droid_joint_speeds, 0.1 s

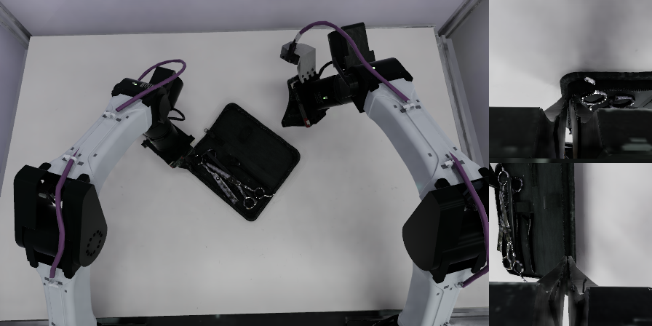R joints 13 129 110 -48 -41 -15, 453 -94 98, 15 70 -70, 64 -60 -47, 0. L joints -18 134 107 -68 10 -64, 374 128 15, -14 -14 -98, 74 -67 -1, 2. Camera 152 0 761, 29 0 -96, -2 -100 0

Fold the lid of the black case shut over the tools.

[-0.23, 0.65, 0.75, -0.45, -0.37, -0.05, 1.00, 0.00, 0.00, 0.00, 0.00, 0.00, 0.00, 1.00]
